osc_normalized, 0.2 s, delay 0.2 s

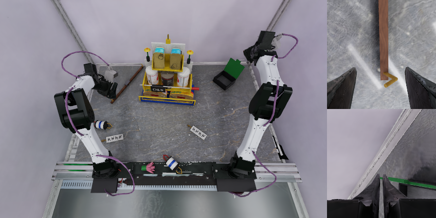R 619 -443 206, 79 -29 -54, -60 -52 -60, 0. L 444 376 62, 43 -26 -86, -52 -86 0, 56. Camera -108 16 857, 49 3 -87, 1 -100 -3

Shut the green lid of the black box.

[0.001, 0.005, 0.006, 0.000, 0.000, 0.000, 0.99, 0.000, 0.000, 0.000, 0.000, 0.000, 0.000, -0.34]
